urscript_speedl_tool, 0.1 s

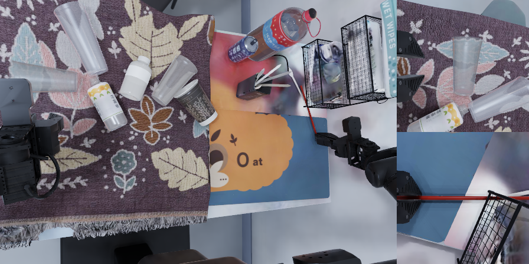R 886 836 41, 10 96 27, 91 -19 36, 6. L -89 700 61, -3 95 31, 100 0 9, 27. Camera 859, 39 92 5, 92 -39 0

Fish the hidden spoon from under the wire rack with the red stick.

speedl(in_tool([-0.198, -0.074, -0.051, 0.22, -0.02, 0.52]), a=5) # right
rq_move(255) # right
speedl(in_tool([0.000, 0.000, 0.000, 0.00, 0.00, 0.00]), a=5) # left
rq_move(188) # left
